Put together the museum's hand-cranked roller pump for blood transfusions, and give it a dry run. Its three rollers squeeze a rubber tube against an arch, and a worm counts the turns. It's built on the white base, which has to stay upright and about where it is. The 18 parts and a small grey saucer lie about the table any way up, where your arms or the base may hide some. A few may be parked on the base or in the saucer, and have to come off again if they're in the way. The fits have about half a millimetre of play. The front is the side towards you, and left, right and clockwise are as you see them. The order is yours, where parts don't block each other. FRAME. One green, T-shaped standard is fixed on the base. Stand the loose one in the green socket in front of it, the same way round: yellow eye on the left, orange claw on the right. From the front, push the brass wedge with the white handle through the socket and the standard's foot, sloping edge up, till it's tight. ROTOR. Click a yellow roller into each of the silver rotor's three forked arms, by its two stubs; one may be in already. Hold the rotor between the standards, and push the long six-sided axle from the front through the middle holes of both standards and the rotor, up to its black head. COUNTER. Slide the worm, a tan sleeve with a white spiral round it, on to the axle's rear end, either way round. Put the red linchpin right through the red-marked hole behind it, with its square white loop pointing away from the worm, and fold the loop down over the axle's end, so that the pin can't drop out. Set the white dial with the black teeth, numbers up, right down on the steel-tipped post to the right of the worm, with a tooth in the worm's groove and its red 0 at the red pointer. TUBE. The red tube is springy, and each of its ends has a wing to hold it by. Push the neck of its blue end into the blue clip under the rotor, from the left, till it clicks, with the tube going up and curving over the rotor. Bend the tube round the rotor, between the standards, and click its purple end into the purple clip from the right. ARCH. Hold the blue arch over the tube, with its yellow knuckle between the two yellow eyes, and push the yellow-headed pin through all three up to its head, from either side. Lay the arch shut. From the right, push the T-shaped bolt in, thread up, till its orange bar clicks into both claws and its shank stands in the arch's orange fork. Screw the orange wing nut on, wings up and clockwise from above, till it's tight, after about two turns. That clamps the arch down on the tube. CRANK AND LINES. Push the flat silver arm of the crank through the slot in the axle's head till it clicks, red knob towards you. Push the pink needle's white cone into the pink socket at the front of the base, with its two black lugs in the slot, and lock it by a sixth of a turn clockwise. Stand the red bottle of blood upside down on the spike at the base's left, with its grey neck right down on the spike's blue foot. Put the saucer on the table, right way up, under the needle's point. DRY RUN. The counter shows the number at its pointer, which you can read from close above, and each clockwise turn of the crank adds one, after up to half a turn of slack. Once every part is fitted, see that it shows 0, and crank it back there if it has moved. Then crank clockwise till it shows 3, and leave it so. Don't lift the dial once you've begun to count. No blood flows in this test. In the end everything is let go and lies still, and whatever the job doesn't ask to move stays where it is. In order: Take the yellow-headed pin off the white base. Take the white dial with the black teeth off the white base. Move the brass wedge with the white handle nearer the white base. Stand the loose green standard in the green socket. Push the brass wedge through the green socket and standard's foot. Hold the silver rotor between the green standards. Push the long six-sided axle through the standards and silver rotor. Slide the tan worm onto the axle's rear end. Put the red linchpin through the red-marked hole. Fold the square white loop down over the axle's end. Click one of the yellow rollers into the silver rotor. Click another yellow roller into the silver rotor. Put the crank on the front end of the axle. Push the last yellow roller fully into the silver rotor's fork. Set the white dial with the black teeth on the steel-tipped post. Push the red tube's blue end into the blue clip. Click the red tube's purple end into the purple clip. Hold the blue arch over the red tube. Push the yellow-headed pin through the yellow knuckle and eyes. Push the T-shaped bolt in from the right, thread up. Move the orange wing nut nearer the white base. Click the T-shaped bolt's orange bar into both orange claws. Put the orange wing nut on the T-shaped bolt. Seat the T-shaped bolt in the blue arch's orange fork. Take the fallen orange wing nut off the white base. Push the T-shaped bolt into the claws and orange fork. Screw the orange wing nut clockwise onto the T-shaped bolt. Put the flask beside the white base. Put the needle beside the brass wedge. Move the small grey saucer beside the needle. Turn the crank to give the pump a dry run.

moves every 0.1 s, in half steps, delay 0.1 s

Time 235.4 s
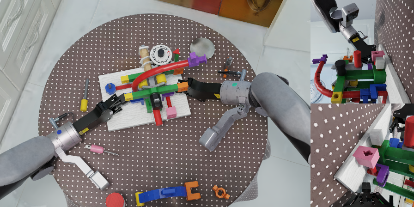C571 R510761355421555526448416517000e588685274 L478750344581498558501600502011e391695261

R507526484496498494500
R507526484496498494500 L500500500
R507526484496498494500 L496500500
R507526484498498494500
R507526484498498494500
